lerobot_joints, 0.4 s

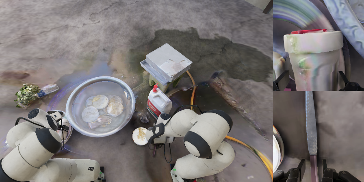R joints 7 2 30 -169 36 158 21, 202 -153 20, -25 9 -96, -32 -95 -1, 34. L joints -2 -8 43 -157 2 150 44, 312 568 109, 4 -8 -100, -10 -99 8, 88. Camera -110 9 1282, 55 -2 -84, -4 -100 0
{"right_j1.pos": 6.8, "right_j2.pos": 2.3, "right_j3.pos": 30.5, "right_j4.pos": -169.2, "right_j5.pos": 35.9, "right_j6.pos": 158.5, "right_j7.pos": 21.2, "right_grip.pos": 39, "left_j1.pos": -1.6, "left_j2.pos": -8.1, "left_j3.pos": 42.7, "left_j4.pos": -157.4, "left_j5.pos": 2.2, "left_j6.pos": 150.0, "left_j7.pos": 44.1, "left_grip.pos": 100}

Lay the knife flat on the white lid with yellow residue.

{"right_j1.pos": 6.6, "right_j2.pos": 2.3, "right_j3.pos": 30.6, "right_j4.pos": -169.1, "right_j5.pos": 35.1, "right_j6.pos": 157.9, "right_j7.pos": 21.6, "right_grip.pos": 36, "left_j1.pos": -1.9, "left_j2.pos": -8.3, "left_j3.pos": 43.3, "left_j4.pos": -158.4, "left_j5.pos": 0.3, "left_j6.pos": 151.2, "left_j7.pos": 44.6, "left_grip.pos": 96}
